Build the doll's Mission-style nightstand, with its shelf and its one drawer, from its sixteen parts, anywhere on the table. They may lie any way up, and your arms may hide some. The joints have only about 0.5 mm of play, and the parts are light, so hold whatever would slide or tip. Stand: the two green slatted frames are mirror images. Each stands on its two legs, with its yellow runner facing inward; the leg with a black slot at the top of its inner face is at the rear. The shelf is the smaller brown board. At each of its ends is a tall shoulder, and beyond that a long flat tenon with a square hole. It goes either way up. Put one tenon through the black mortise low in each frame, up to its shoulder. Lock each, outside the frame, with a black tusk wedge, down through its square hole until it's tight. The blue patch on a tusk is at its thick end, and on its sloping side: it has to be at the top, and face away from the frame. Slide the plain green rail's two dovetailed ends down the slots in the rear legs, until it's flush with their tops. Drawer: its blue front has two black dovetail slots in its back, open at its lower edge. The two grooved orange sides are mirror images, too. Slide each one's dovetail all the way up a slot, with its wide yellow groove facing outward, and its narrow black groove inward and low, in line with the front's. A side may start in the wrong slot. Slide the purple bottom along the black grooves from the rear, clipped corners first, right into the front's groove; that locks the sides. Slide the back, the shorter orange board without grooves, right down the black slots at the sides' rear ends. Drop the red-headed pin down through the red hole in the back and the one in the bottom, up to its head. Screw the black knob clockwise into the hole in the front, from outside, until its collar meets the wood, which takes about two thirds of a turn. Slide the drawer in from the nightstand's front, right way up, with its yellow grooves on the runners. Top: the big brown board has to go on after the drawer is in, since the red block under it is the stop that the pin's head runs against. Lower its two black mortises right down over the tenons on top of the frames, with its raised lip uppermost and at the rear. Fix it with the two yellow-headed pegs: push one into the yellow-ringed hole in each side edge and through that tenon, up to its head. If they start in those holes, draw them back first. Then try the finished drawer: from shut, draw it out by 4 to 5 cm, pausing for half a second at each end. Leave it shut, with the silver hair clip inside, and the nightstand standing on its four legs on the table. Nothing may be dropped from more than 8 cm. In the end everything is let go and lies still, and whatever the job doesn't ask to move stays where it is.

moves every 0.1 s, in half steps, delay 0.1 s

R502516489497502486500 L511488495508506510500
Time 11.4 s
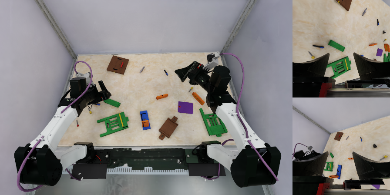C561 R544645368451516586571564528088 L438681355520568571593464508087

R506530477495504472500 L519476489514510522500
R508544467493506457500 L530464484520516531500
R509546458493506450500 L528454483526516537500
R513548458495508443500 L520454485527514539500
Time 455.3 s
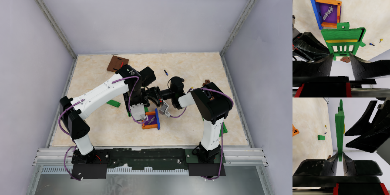C561 R492675350403500474500400500014 L486669340502600502403503476058

R501504498 L491476489497500505500
R499504497 L491498489494500506500
L496504492495500504500
L499502494
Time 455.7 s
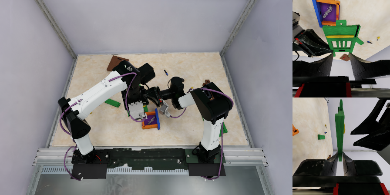C561 R492675350403500475500400500014 L485665339500600502403501476058

L502498497
L502498497
L504498498
L504498498
L502498497
L501498498
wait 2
R522504503 L499476504501494491500
R543506507 L499452509502490482500
R561506510 L497440515498482470500
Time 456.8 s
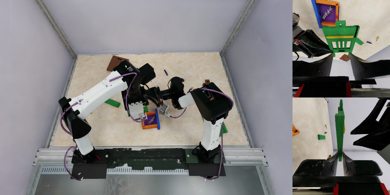C561 R493676350403501475499400501014 L486663339502600502403502475058

R569502508 L496442517494476462500
R557496502500496500490 L488454518486468459500
R543490493500494500490 L491458518481466456500
R532482488489494498490 L499462516477466456500
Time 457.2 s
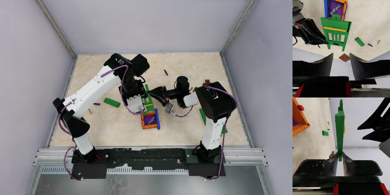C561 R503679354402501479497400505014 L484657343517599499409515462058

R526476486479494496490 L503466517474466456500
R525476488470494494490 L506472516472466459500
R523478491466496494490 L507480514465468462500
R524478497463496494490 L509490516465468462500
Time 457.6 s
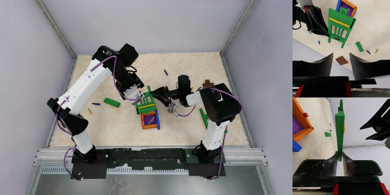C561 R505680352402503479494402517014 L483653346533594495419526447058

R521472497463496494490 L509500518463466461500
R522466500462496496490 L510504517466466461500
R523464498460496495490 L514504519468466457500
R533466501466500497490 L516504523471466457500
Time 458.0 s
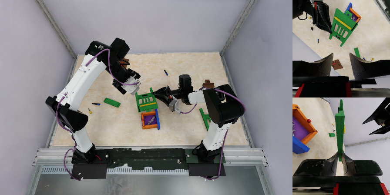C561 R508681353402504481489408538014 L482652349550586487435527429058

R542468502472504498490 L515496527476466453500
R543468500495506504490 L516486530480464451500
R538466501519506508490 L517480528484464448500
R529462500537504510490 L518476531485464447500
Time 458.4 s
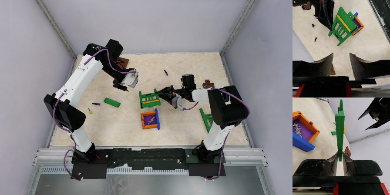C561 R514682355401506487489413548014 L482656353565575487454525415058

R524466497545502511490 L519476532485464447500
R522468496551504510490 L520478538485464447500
R522468503555504511490 L519480539487464448500
R524464507545510508490 L518480541487464448500
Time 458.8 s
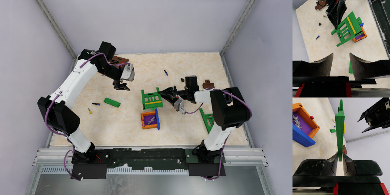C561 R517682354401505490491407535014 L482657356579561494476521405058

R528462512534514506490 L517478543490464447500
R532462514517520504490 L518474546491466446500
R533458519503524502490 L518474546492466447500
R532456524494528501490 L519472547495468451500
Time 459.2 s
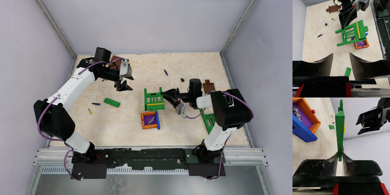C561 R521683354400506499494405531014 L483661360589546505499513401058

R530458523489530502490 L519472547496470452500
R529462522485532504490 L520472545498472456500
R527470521482534505490 L522476543498474456500
R523470520481534507490 L525484541502478461500
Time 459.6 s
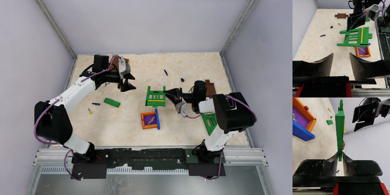C561 R524682356401507512499409541014 L486664364593533516516502401058

R520466521481536507490 L529490539506480466500
R517464521482536509490 L522486532509486475500
R519466522482536509490 L514486526511490483500
R514468522482536512490 L507490519511494491500
